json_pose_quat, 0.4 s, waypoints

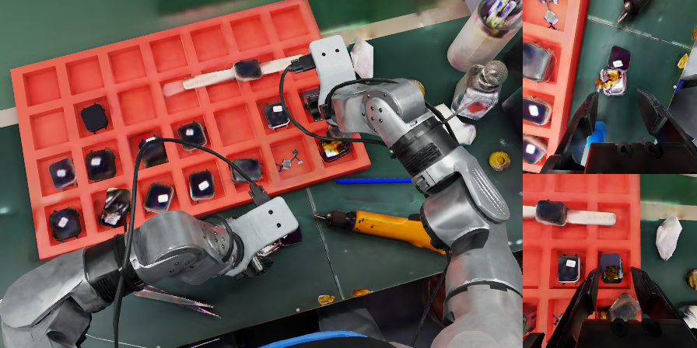R 400 -166 45, 53 0 -85, 3 -100 1, 42. L 202 -4 36, 8 -38 -92, -96 -26 2, 50. Camera 102 14 716, 29 -8 -96, -26 -97 0
{"right": {"position": [0.400, -0.166, 0.045], "rotation": [0.002, 0.961, 0.016, 0.277], "gripper": 0.042}, "left": {"position": [0.202, -0.004, 0.036], "rotation": [0.129, 0.779, -0.594, 0.152], "gripper": 0.050}}

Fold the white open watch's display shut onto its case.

{"right": {"position": [0.369, -0.151, 0.075], "rotation": [-0.051, 0.948, 0.123, 0.290], "gripper": 0.041}, "left": {"position": [0.206, -0.011, 0.016], "rotation": [0.130, 0.781, -0.590, 0.157], "gripper": 0.051}}
